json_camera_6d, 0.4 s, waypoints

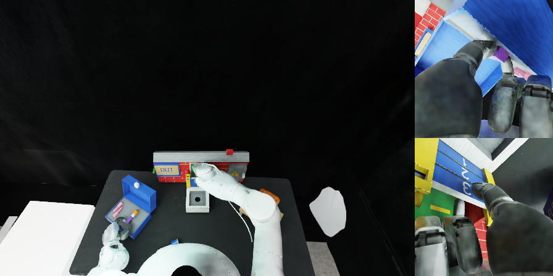R -61 232 1195, -6 64 77, -6 76 -64, 20, tips -50 -77 197, -47 -104 196, -26 -72 102, -8 -80 92, 10 -88 83. L -426 451 1110, 29 -2 96, -89 -38 26, 15, tips -42 85 190, -42 109 190, -23 77 100, -6 82 91, 13 89 80. Camera 1183, 3 -68 -73
{"right": {"position": [-0.061, 0.232, 1.195], "rotation": [0.997, 0.082, 0.011, -0.056, 0.765, -0.642], "gripper": 0.020, "thumb": [-0.050, -0.077, 0.197], "index": [-0.047, -0.104, 0.196], "middle": [-0.026, -0.072, 0.102], "ring": [-0.008, -0.080, 0.092], "little": [0.010, -0.088, 0.083]}, "left": {"position": [-0.426, 0.451, 1.110], "rotation": [-0.356, 0.927, 0.122, -0.889, -0.376, 0.262], "gripper": 0.015, "thumb": [-0.042, 0.085, 0.190], "index": [-0.042, 0.109, 0.190], "middle": [-0.023, 0.077, 0.100], "ring": [-0.006, 0.082, 0.091], "little": [0.013, 0.089, 0.080]}}

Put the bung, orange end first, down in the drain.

{"right": {"position": [-0.060, 0.219, 1.181], "rotation": [0.997, 0.080, 0.007, -0.056, 0.763, -0.644], "gripper": 0.022, "thumb": [-0.050, -0.078, 0.197], "index": [-0.047, -0.104, 0.196], "middle": [-0.026, -0.072, 0.102], "ring": [-0.008, -0.080, 0.092], "little": [0.010, -0.088, 0.083]}, "left": {"position": [-0.425, 0.442, 1.101], "rotation": [-0.358, 0.925, 0.126, -0.887, -0.379, 0.265], "gripper": 0.006, "thumb": [-0.042, 0.085, 0.190], "index": [-0.042, 0.109, 0.190], "middle": [-0.023, 0.077, 0.100], "ring": [-0.006, 0.082, 0.090], "little": [0.013, 0.089, 0.080]}}
